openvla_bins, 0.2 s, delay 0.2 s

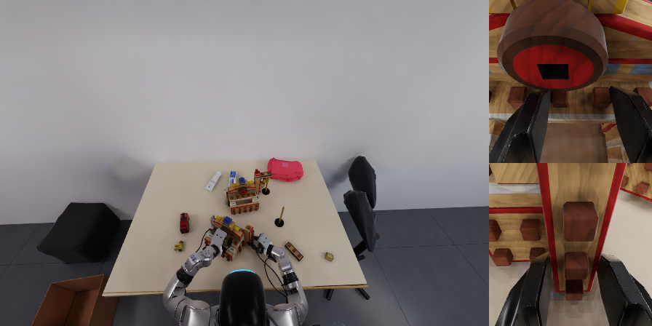R 32 390 968, -82 -18 55, 53 -61 59, 31. L -83 358 921, 44 -17 88, 85 38 -36, 45. Camera 1004, 1 -70 -72

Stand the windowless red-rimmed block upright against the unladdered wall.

131 130 129 127 129 128 0 126 125 128 131 126 126 0
